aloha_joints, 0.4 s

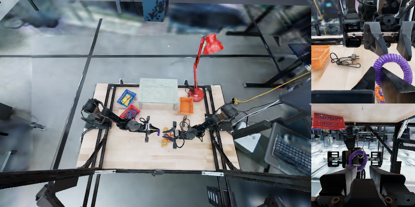R joints 30 105 33 65 30 3, -128 -32 156, 4 99 -10, -100 4 -1, 25. L joints -17 101 35 55 -16 -3, -96 12 154, -2 -98 -20, -100 2 -1, 5. Camera -307 26 1043, 43 0 -90, 1 -100 0
[-0.291, 1.759, 0.610, 0.952, -0.284, -0.057, 0.07, 0.517, 1.825, 0.578, 1.131, 0.526, 0.052, 0.32]

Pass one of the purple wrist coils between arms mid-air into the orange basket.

[-0.291, 1.759, 0.610, 0.952, -0.284, -0.057, 0.00, 0.470, 1.922, 0.711, 1.096, 0.480, 0.049, 0.31]
